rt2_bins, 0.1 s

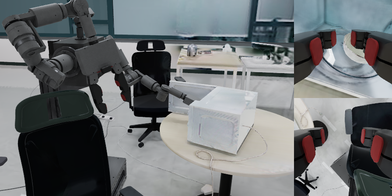R 415 -417 384, 28 2 -96, -66 -72 -21, 106. L 960 215 95, 92 -19 -34, -13 -97 18, 47. Base. Camera 800 -1547 847, -19 92 -34, 98 20 0

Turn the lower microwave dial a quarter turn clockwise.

0 128 128 128 128 128 128 0 122 129 137 127 127 127 53 128 128 128
